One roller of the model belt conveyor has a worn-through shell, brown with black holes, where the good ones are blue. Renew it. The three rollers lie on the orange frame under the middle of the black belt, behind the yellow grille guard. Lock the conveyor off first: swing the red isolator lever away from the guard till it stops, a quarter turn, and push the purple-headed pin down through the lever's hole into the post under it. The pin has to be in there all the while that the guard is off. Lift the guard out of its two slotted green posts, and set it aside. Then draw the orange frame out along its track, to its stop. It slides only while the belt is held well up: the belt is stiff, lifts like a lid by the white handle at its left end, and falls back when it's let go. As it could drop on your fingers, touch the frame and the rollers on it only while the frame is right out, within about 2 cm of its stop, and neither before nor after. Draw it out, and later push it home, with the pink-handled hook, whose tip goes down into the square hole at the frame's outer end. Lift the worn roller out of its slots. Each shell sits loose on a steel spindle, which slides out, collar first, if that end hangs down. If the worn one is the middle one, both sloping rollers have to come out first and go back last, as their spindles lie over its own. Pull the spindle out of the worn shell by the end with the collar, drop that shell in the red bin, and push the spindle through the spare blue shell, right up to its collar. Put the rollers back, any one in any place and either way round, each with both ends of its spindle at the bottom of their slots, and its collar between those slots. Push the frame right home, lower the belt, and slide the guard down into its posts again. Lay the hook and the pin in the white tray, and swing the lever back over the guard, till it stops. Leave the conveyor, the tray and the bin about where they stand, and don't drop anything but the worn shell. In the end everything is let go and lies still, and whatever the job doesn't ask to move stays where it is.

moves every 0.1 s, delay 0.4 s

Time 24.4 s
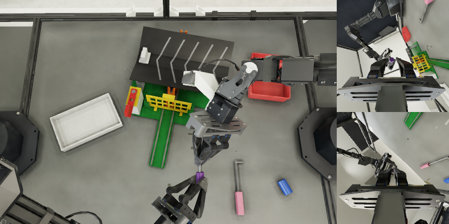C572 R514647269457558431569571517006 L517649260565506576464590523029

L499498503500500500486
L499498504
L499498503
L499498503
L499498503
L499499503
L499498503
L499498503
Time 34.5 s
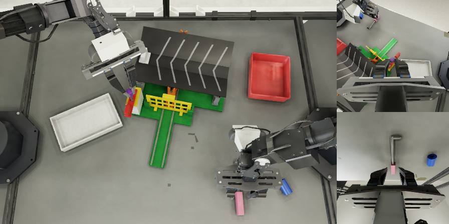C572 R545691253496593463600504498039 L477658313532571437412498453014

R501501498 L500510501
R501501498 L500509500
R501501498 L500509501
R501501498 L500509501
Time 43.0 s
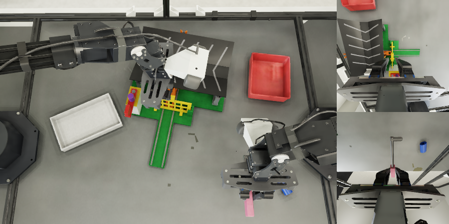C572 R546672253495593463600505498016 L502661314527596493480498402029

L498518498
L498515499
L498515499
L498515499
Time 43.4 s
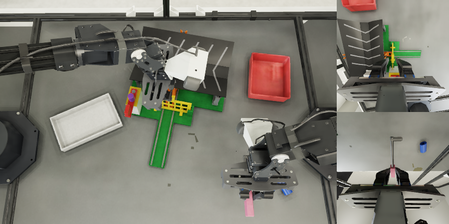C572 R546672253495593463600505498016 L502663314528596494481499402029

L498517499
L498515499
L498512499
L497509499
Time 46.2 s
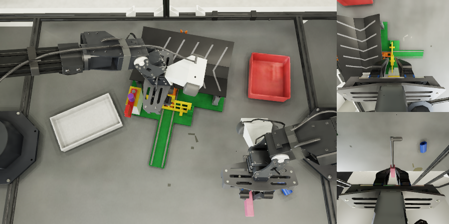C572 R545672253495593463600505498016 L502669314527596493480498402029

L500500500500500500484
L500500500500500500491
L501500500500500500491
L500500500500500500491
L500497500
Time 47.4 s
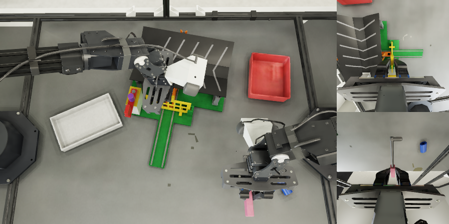C572 R545672253495593463600505498016 L501669314525596492480497402010

L488440515
L480436525501499497491
L471439535501498498491
L466443537
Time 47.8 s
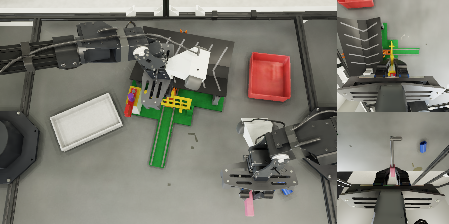C572 R545672253495593463600505498016 L501660313524597491479497402010

L465457533
L465468528502500497491
L466477525
L476486516
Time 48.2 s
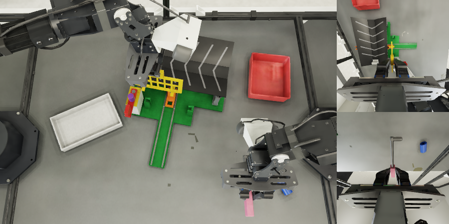C572 R545672253495593463600505498016 L493642321523597491479496402010

L475493514
L469498515
L463500518
L473499515
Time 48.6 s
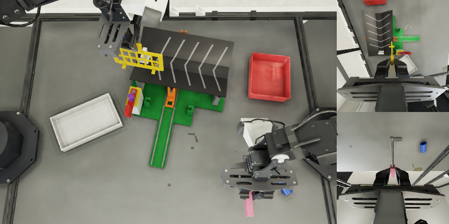C572 R545672253495593463600505498016 L482633331524597492479498402010

L475506512
L472513509
L467517512
L475511510
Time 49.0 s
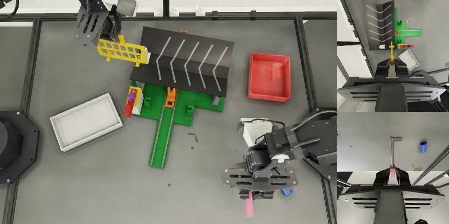C572 R545672253495593463600505498016 L471634336524597492479497402010

L479515507
L480523504
L476529506500499499491
L482520506
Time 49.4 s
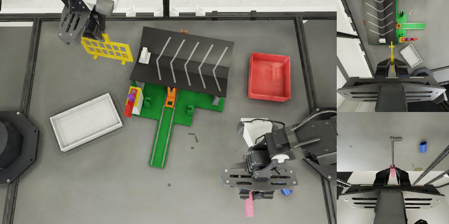C572 R545672253495593463600505498016 L462639340525597492478498402010

L484522505
L485527503500499498491
L483532503
L487523503
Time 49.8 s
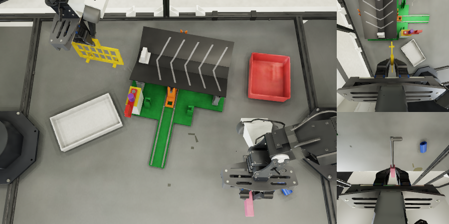C572 R545672253495593463600505498016 L454647341525597492478497402010

L491521502
L494519502
L494519502
L495516501
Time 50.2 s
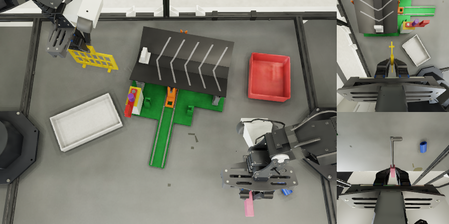C572 R545672253495593463600505498016 L449657342526596492478498402010

L497515502
L499514501
L499513501
L499511501
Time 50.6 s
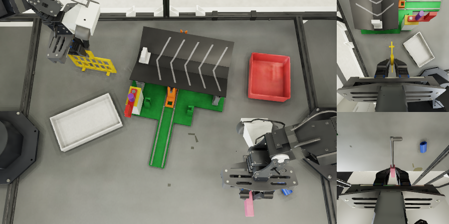C572 R545672253495593463600505498016 L447663342527596493479499402010

L499510501
L499510501
L499510501
L499507501
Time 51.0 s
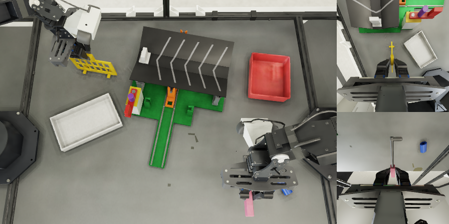C572 R545672253495593463600505498016 L447667342527596493479499402010

L499504501
L499503501
L499503501
L499502501
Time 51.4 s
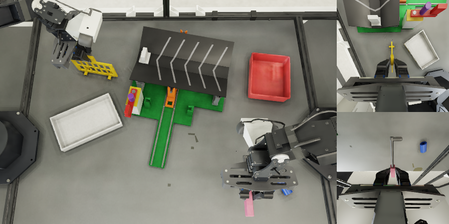C572 R545672253495593463600505498016 L447669342527596493479499402010

hold
hold
hold
R498498505501499501490 L499501500499499500523
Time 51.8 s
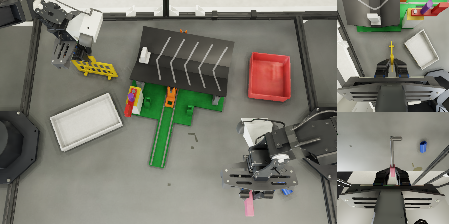C572 R545672253495593463600505498016 L447670342527596492479498402010

R496496510502499504490 L499501500499499500523
R490492522504498510490 L500500500500500500517
R486488532505497514490
R491492524504498510490
R492492526505498510490
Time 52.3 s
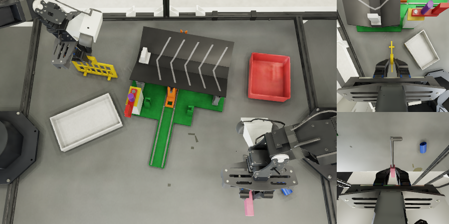C572 R545672253495593464600505498016 L446670342527596492480498402022

R490491530506496513490
R490492528505497512490
R490492531506498512490 L500495500
R489490533506496514490 L500491500
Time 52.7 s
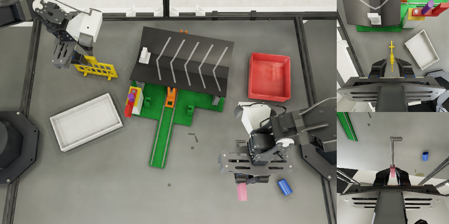C572 R541669262484593468598518502016 L446670342527596492480498402031

R491492528505497512490 L501490501
R489492530506498512490 L503479501501498499500
R488490532507497514490 L505469502501497498500
R490492528505497512490 L505470502502498498500
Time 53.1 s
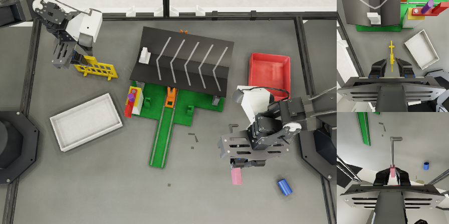C572 R537665272471592473594532508016 L446670342526596492480497402031

R490491530505498512490 L514476497502493496509
R488490532506497514490 L522479493502487493509
R490492527505498512490 L522483493503489493505
R489491529505499512490 L523486492503488492500
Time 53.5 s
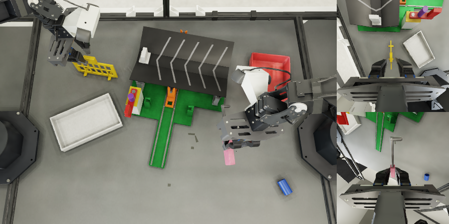C572 R532661282458588478587546515016 L446665342526596491482496402031

R488489531506497514490 L524488490502485492500
R490490527505498512490 L520490491502488493500
R489490529504499513490 L520491490502489493500
R487490531505497514490 L522490490502486492500
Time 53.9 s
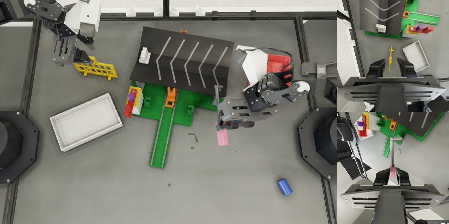C572 R528658293446582482579557522016 L452660340533594497495499400039

R490492528504499512490 L519491491502488493500
R489493530504499512490 L521490490503488493500
R486491531505497514490 L522490490503485492500
R488492528504499511490 L520490491502489493500
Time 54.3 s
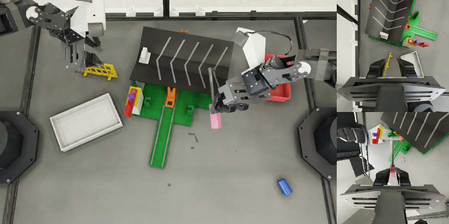C572 R524653302434574484567567531016 L459657337540592505512500401039

R487489530503500512490 L521490491503489493500
R484485532505498515490 L522490491503486493500
R487487528504499513490 L520490492503489494500
R487486531504499513490 L521490490503490493500
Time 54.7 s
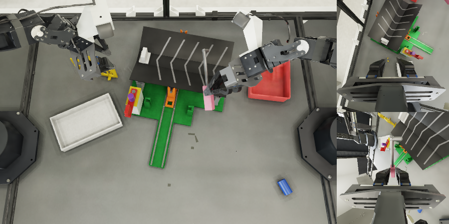C572 R521651312424564486555574538016 L466655333546588514530499405039

R484485533505497515490 L524488492503486492500
R486486528504498513490 L522489493503489493500
R492490518501500508490 L525488491504489493500
R495493506500500504490 L528486491504485491500
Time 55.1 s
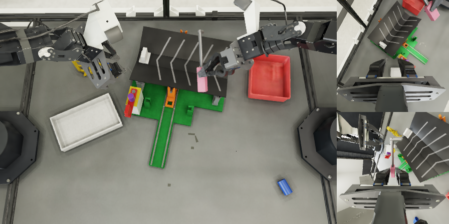C572 R517647322416553487543579544016 L472653329548585523546498411039

R497496501 L532485488505483491500
R497496501 L534484486506483491500
R498496500 L534483487506483491500
R498496500 L533483488505483490500
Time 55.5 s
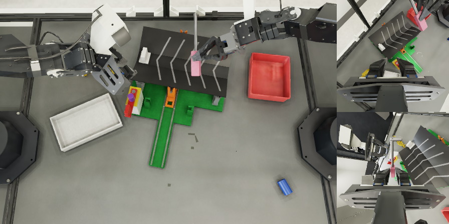C572 R514645330411544487533581548016 L478651327550580533562494422039

R498496500 L533482488505482490500
R498497500 L532483488505481490500
R498496500 L532482487505481490500
R498496500 L531482488505482490500
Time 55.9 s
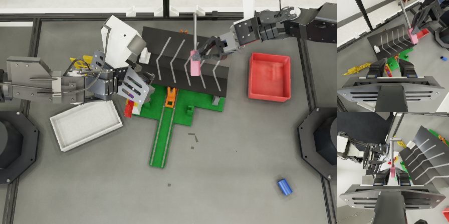C572 R514644330411543487533582548016 L489648322548574548579488439039

R498497500 L521485492504488493500
R498497500 L518486493503490494500
R498497500 L518485494503489493500
R498497500 L519485492503489493500
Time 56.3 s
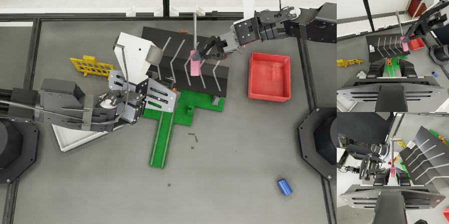C572 R514644330411543487532582548016 L499645317542567561589481460039

R498497500 L515487492503492495500
R499498501 L512490498502495496500
R499498500 L511493503502496496500
L510493505502496496500
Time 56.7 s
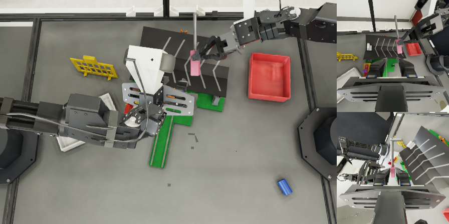C572 R514644330411543487532582548016 L505643314536563568593476473039

L509493507502496496500
L508492507502497496500
L508492508502496496500
L507492508502497496500
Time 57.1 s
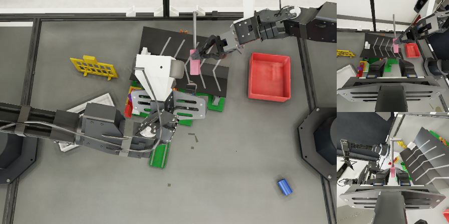C572 R514644330410542487532581549016 L509643313533562571594473479039

L505492506502498497500
L503490505501499497500
L503489504501499497500
L502489504501499497500
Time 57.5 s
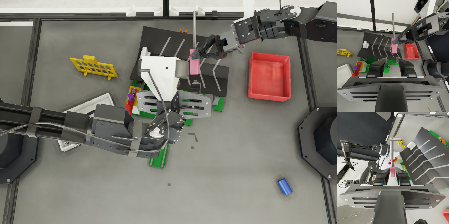C572 R514644330410542487532581549016 L511644314532561573594472482039

L502490503501499497500
L502490503501499497500
L502490503
L502490503
